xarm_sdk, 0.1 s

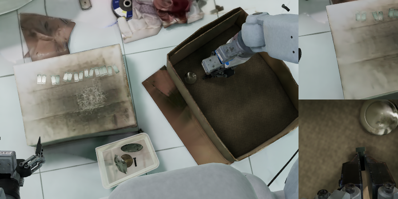R 386 -217 24, -12 39 -91, 96 28 0, 6. L 274 326 260, 81 -15 -56, -19 -98 0, 101. Camera 103 22 1440, 17 -3 -98, -19 -98 0
right.set_servo_cartesian([385.6, -217.0, 23.9, -179.9, -24.1, 106.1])
right.set_gripper_position(52)
left.set_servo_cartesian([273.6, 325.7, 260.4, -179.7, -55.8, -11.0])
left.set_gripper_position(850)

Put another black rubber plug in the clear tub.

right.set_servo_cartesian([380.4, -211.6, 68.8, -179.7, -23.6, 104.5])
right.set_gripper_position(0)
left.set_servo_cartesian([273.4, 325.7, 260.3, -179.7, -55.8, -11.0])
